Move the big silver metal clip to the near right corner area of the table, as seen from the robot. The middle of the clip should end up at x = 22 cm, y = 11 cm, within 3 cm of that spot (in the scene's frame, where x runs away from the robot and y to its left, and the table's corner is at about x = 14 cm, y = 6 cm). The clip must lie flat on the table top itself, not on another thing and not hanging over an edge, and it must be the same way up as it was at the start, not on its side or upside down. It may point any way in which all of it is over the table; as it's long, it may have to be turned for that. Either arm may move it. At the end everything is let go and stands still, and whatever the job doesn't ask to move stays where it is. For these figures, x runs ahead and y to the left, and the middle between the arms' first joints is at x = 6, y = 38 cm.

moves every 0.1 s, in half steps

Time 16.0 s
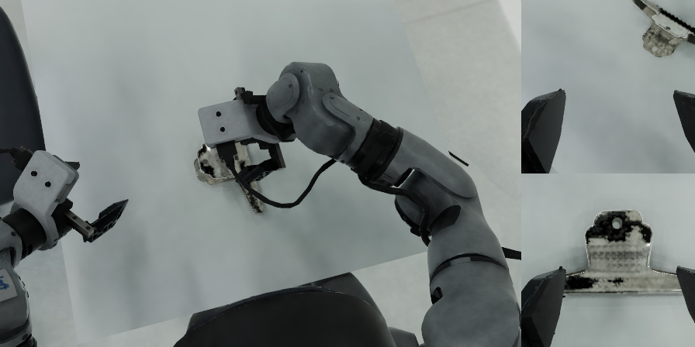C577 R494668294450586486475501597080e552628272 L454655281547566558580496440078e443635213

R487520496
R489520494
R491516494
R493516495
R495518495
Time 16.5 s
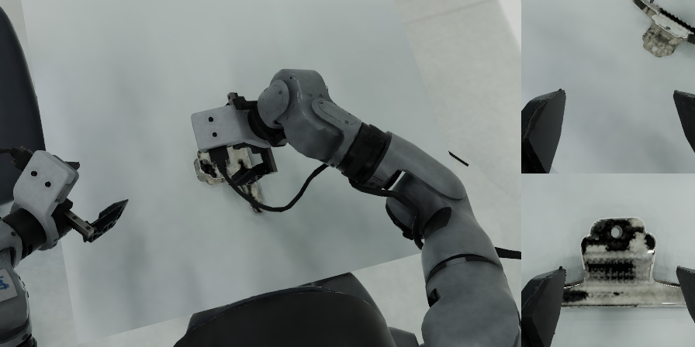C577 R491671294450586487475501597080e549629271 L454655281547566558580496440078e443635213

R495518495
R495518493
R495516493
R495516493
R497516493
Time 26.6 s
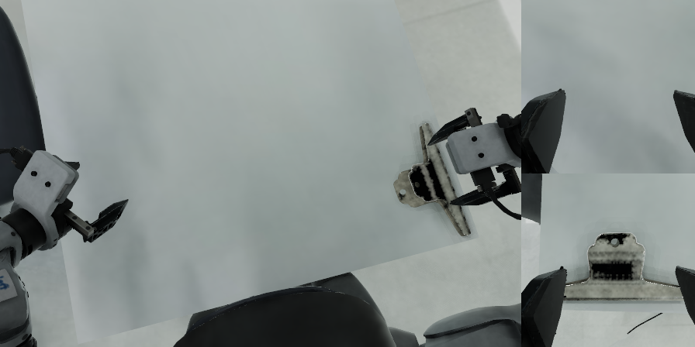C577 R566662284451586487474500596079e591605248 L454655281547566558580496440078e443635213

hold
hold
hold
hold
hold
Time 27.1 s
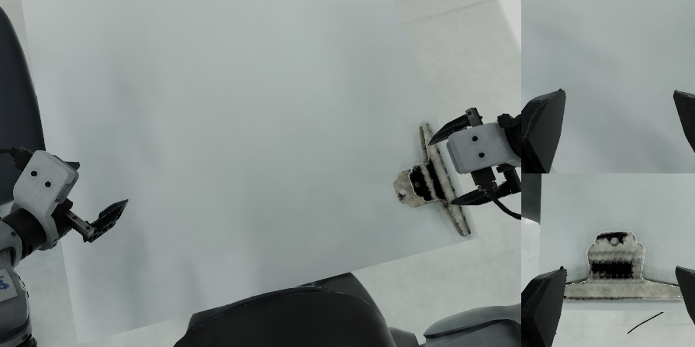C577 R566662284451586487474500597079e591605248 L454655281547566558580496440078e443635213

hold
hold
hold
hold
hold
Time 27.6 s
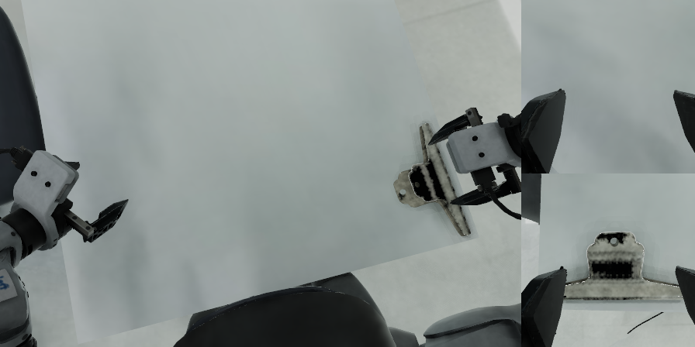C577 R566662284450586487474500597079e591605248 L454655281547566558580496440078e443635213

hold
hold
hold
hold
hold
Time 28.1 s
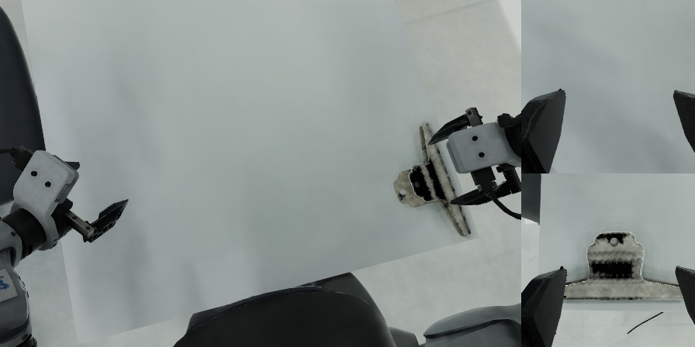C577 R566662284450586487474500597079e591605248 L454655281547566558580496440078e443635213

done
